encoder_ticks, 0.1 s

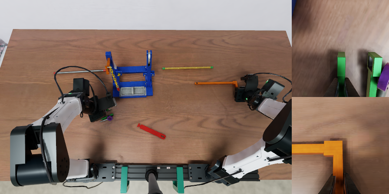R joints -34 112 51 6 -23 -28, 387 -438 14, 67 2 -75, 3 -100 0, 10. L joints 4 94 44 -34 17 71, 267 226 15, 12 -28 -95, -92 -40 0, 6. Camera 60 34 796, 34 -1 -94, 0 -100 1
1659,3323,2632,2120,1784,1726,10,2095,3113,2545,1658,2244,2850,6

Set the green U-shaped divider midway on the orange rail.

1659,3323,2632,2119,1784,1726,0,2101,3118,2572,1660,2242,2825,0
